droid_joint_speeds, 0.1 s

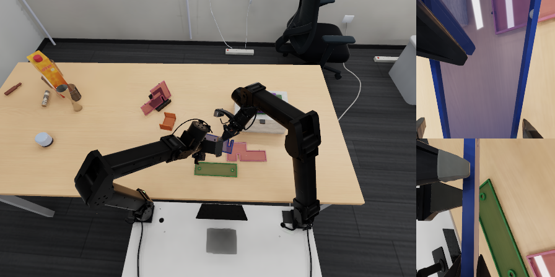R joints 32 121 104 -76 -45 -23, 273 1 121, -45 59 -67, 60 -36 -72, 8. L joints -45 75 44 -12 -12 65, 283 69 109, 61 -36 -70, -72 12 -69, 73. Camera -189 31 905, 51 3 -86, 4 -100 -2

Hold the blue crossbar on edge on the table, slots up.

[0.00, 0.00, 0.00, 0.00, 0.00, 0.00, 1.00, 0.00, -0.07, 0.04, -0.11, 0.01, 0.00, 0.16]
